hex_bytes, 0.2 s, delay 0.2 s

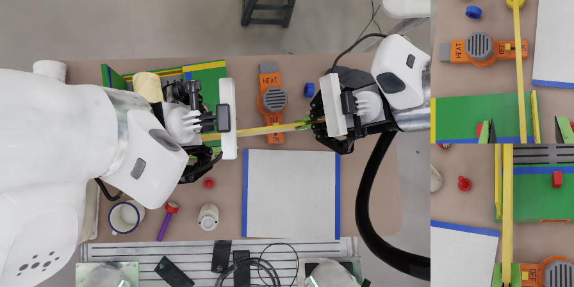R 164 493 64, -53 84 -8, -15 0 99, 7. L -7 426 40, 54 84 8, 15 0 -99, 49. Camera 845, -1 100 6, 100 1 0

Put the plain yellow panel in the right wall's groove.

800800800800800800FFF8078028AD7EF8138226DF
